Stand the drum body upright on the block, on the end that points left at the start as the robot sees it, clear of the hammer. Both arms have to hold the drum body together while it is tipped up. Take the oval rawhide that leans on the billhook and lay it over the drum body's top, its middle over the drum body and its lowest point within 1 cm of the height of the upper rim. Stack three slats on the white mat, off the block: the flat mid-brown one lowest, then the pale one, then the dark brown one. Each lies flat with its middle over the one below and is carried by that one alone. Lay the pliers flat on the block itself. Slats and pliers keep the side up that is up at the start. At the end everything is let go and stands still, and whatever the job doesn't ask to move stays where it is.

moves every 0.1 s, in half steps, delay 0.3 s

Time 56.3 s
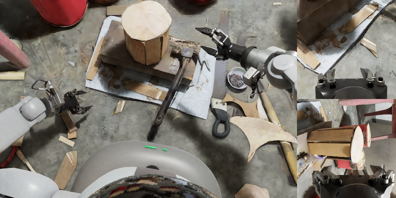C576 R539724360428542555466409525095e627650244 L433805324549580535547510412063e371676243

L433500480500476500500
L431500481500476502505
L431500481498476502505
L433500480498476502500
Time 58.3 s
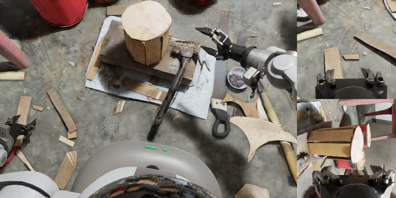C576 R539724360428542555466409525095e627650244 L367807304502582558597513478067e363662224

L476500492498492500500
L478500494500494500500
L487500494
L489500494498496500500
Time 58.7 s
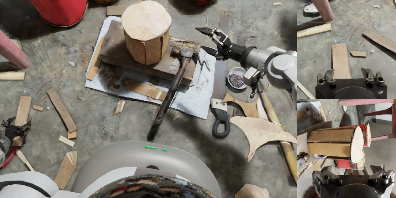C576 R539724360428542555466409525095e627650244 L362807303498582558598513485067e364662221

L485500495498494500500
L483500495500494502500
L483500495500494502500
L491500494
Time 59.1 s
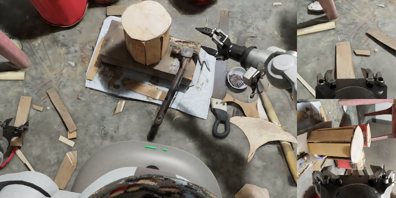C576 R539724360428542555466409525095e627650244 L359807302496582557598513488067e364662221

L493498497
L496500499
hold
hold
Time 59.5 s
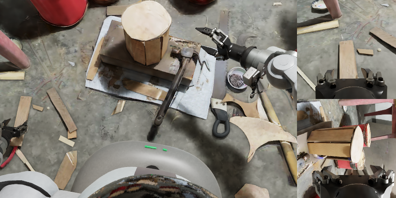C576 R539724360428542555466409525095e627650244 L357807301494582557599514491067e364663220

L497506505
L496514511
L498530513
L498544509
L498538500
L496524501
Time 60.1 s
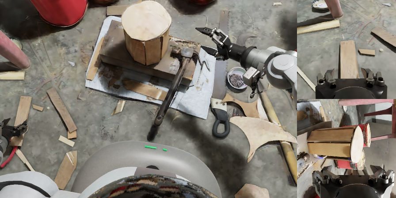C576 R539724360428542555466409525095e627650244 L357809303494582557599514491067e365665220

L498514500
L500508500
L500504498500500498460
L502502500500500498460
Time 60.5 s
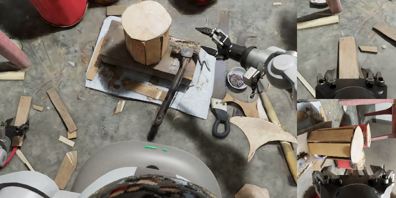C576 R539724360428542555466409525095e627650244 L356815303493582557599514492067e368672221

L500500502500500500460
L502500502500500500460
L502500502500500500460
L502500502500500500460
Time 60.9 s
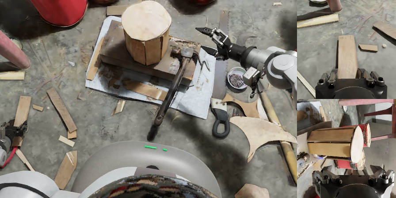C576 R539724360428542555466409525095e627650244 L356816303494582557599513492047e369672221

L502490502
L502480502
L498460500
L498444500
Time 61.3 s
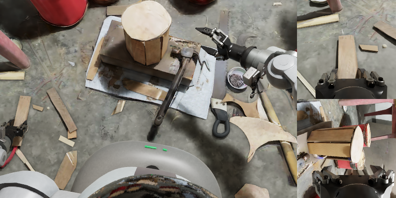C576 R539724360428542555466409525095e627650244 L356815303494582557599513492047e368671221

L502452500
L506468501
L504486499
L500494502
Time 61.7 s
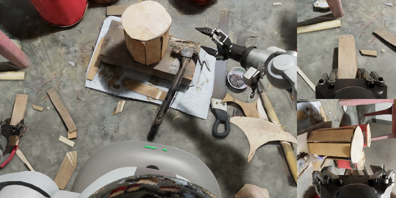C576 R539724360428542555466409525095e627650244 L356807303493582557599513492047e365664221

hold
hold
hold
hold
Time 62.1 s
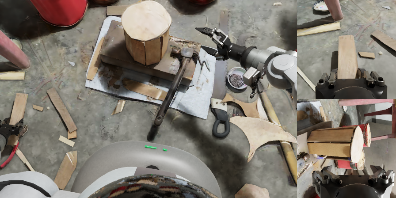C576 R539724360428542555466409525095e627650244 L357805303494582557599513492047e363661221

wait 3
L511498502500504500490
L523498506500508500490
L549500509500514500490
L567502511500520498490
L561500513500516498490
L558498513500516498490
L570500513500520498490
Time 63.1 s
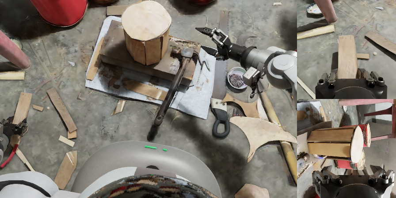C576 R539724360428542555466409525095e627650244 L363804304498582557598513485047e363660222

L576500516500522498490
L553500510500514498490
L551500511500514498490
L565500512500520500490
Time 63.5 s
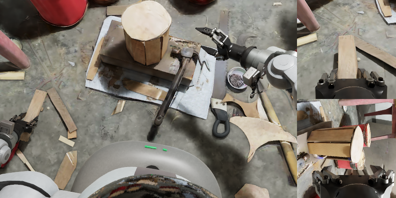C576 R539724360428542555466409525095e627650244 L375804307506582557595513472047e363661224

L579498517500522498490
L553500510500514498490
L551498511500516498490
L563500510498520500490
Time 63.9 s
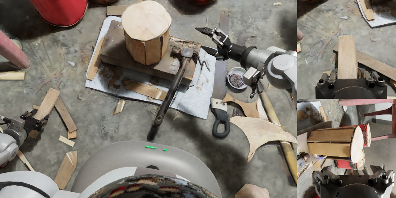C576 R539724360428542555466409525095e627650244 L387804310514582556591512460047e363662226

L575498518500522498490e509522504
L555498512502514498490e508518498
L551500511500512498490
L564500514500520500490
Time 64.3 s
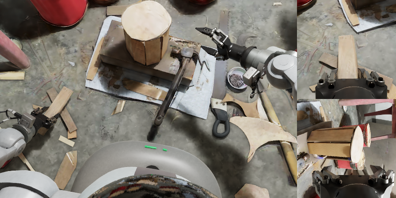C576 R539724360428542555466409525095e627650244 L399803312521582553585511448047e364664229

L577498518502522498490
L554500508500514498490
L553500508500514498490
L565502512500520498490
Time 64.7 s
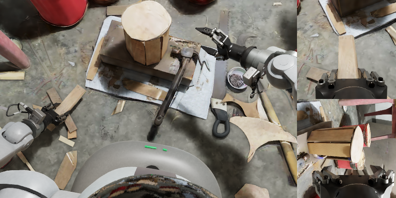C576 R539724360428542555466409525095e627650244 L411803315528582551578511438047e365667230

L578500515500522498490
L551500511500514498490
L553500510500516498490
L563502512498522500490
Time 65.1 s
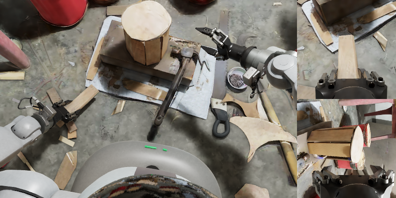C576 R539724360428542555466409525095e627650244 L423803318535581546570511429047e367671233

L575498518500522498490
L549500513500514498490
L549504509500516500490
L561506511500524500490
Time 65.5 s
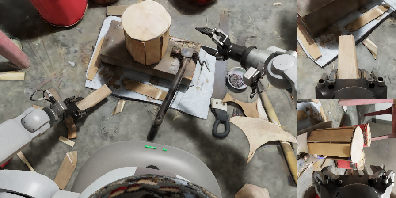C576 R539724360428542555466409525095e627650244 L435803320542581541559510420047e370675237

L575500518500526498490
L541502512500514500490
L543502512500514500490e521526514
L559506509498524500490
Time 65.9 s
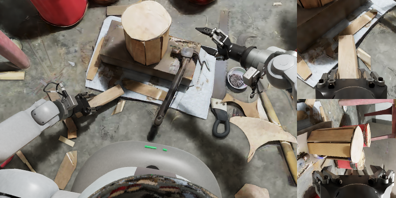C576 R539724360428542555466409525095e627650244 L448803322548581534547509412047e373680241

L571500521500524498490
L565502522500524498490
L569506517498528498490
L558504517500524500490
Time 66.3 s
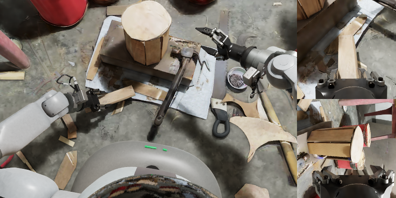C576 R539724360428542555466409525095e627650244 L459803325553581526533509406047e378686246

L557504520500526500490
L564510516498532500490
L551504521500522500490
L547506520500522500490
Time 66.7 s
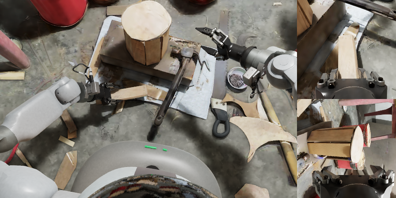C576 R539724360428542555466409525095e627650244 L472803328558580515515508401047e386691255

L554512514498532500490
L550504517500522498490
L543506520500520500490
L543514510498526502490
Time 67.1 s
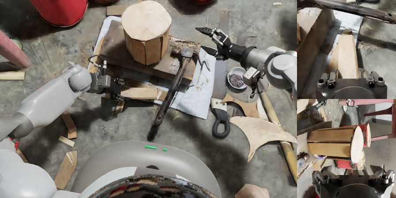C576 R539724360428542555466409525095e627650244 L483804331560580503495507400047e395695265

L550502519500524500490
L531514514498516502490
L516526509498512502490
L515524505498510500490
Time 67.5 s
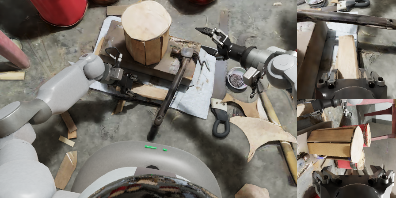C576 R539724360428542555466409525095e627650244 L494805334561579492477507403047e407697275

L510520508498508502490
L507516507500506502490
L505508503
L500510502
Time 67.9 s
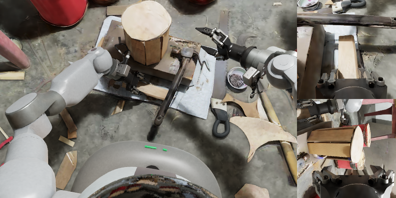C576 R539724360428542555466409525095e627650244 L499808335560579486469506405047e417698281

L500514502
L502516502
L500512502
L500506502
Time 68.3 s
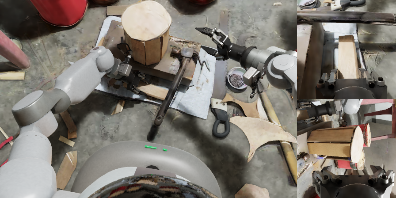C576 R539724360428542555466409525095e627650244 L500811336559579485467506406047e421698283

L500504502
L502502502500502502516
L502500502500502502516
L502500502500500500514
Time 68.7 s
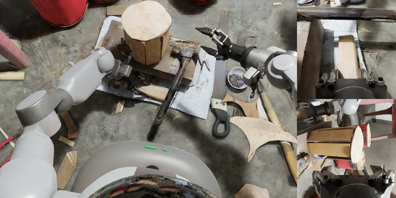C576 R539724360428542555466409525095e627650244 L500813336559579485467506406047e423698283

L500502500500500500505
hold
hold
hold
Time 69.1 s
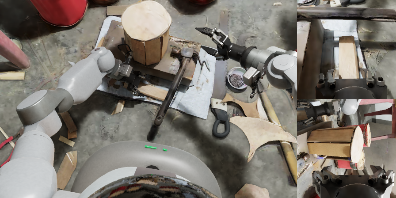C576 R539724360428542555466409525095e627650244 L500813336559579485467506406061e423698283

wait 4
L500490500
L500480500
L489458498500502502500
L480442494
L462458491501506504500
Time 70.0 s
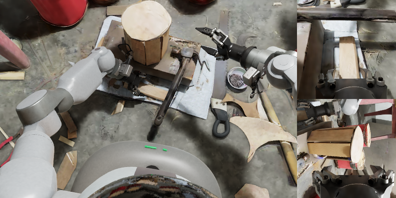C576 R539724360428542555466409525095e627650244 L500812336559579485467507406062e422698283

L444484484501510506500
L431498483502508508500
L427504481502508508500
L429504479500510508500
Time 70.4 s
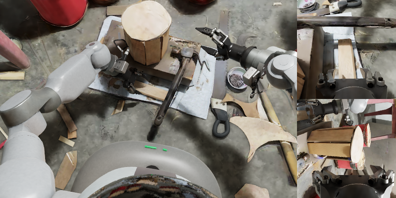C576 R539724360428542555466409525095e627650244 L494803336556581484464506407062e412695282

L429504481500510508500
L428504483502508508500
L427506479502508510500
L429506479502510510500
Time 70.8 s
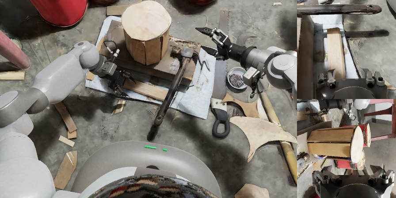C576 R539724360428542555466409525095e627650244 L480803333550584481458505410062e405692280

L431504479502512510496
L427506479502512510500
L429506479502512510500
L428506477502512512500
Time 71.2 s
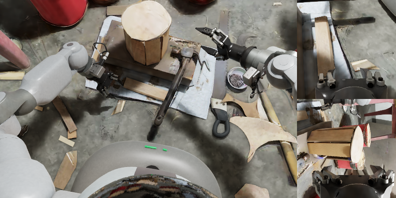C576 R539724360428542555466409525095e627650244 L465804331544588480451504413061e398688279

L428504477504512511500
L430504477504514511500
L430506477505514513500
L433506478507516513500e471488477
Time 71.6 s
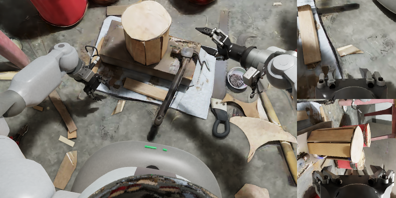C576 R539724360428542555466409525095e627650244 L450805327535591479444502417059e392684277

L432504476507516513500e471486477
L435502478506514511500
L433502478507516513500
L432506472507516515500
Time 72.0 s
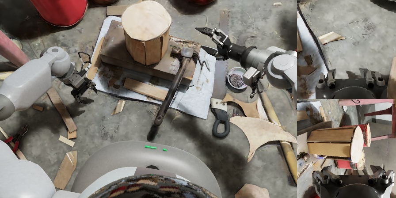C576 R539724360428542555466409525095e627650244 L435806324523595480435500424059e386681274

L434506474507516513500
L434504474507516513500
L441504477507516513500
L462502481503510507500
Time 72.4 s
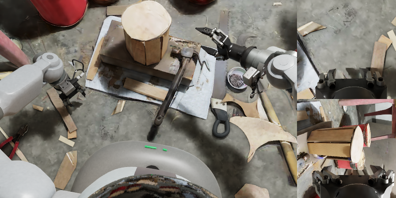C576 R539724360428542555466409525095e627650244 L421807320512598484427498432059e380676270

L470502483501508506500
L467502488503508507500
L471504485503506506500
L475502486501506506500
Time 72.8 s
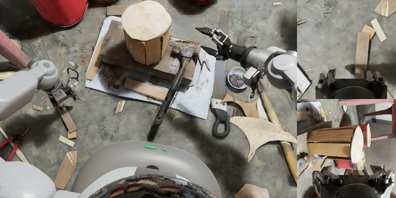C576 R539724360428542555466409525095e627650244 L411808317503599487421495439059e376672268

L478502490501504506500
L482502491501504504500
L486502492
L488500492500502502500
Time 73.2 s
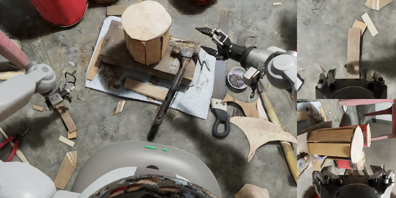C576 R539724360428542555466409525095e627650244 L406808316498599489418493443059e375671266

L484500493502502502500
L482502489501504504500
L486502490
L495500493
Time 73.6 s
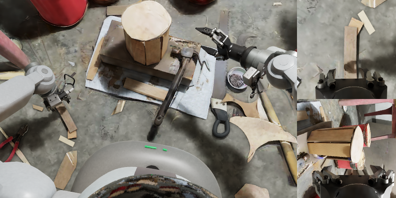C576 R539724360428542555466409525095e627650244 L403808315497600491417492445059e374670266

L495500495
L495500495
L495500495
L495500495
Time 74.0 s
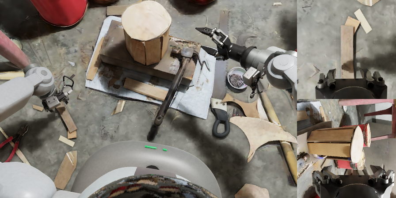C576 R539724360428542555466409525095e627650244 L402808314495599491416491446059e374669266

hold
hold
hold
hold
L500508500500500502500
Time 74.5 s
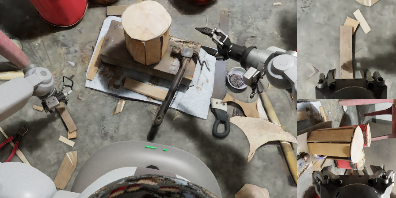C576 R539724360428542555466409525095e627650244 L401808314495599491416491446059e374669265

L500516498499500504500
L503532495
L502542500498500502500
L498532500
L500522500
L499510504
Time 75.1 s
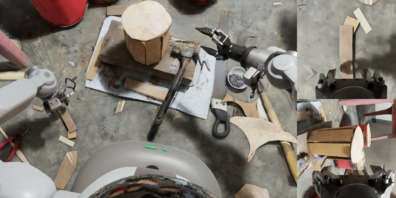C576 R539724360428542555466409525095e627650244 L401813313493599490416489446059e376672266

L502506502
L503502504500500498460
L504502501500500498460
L505500503500500500460
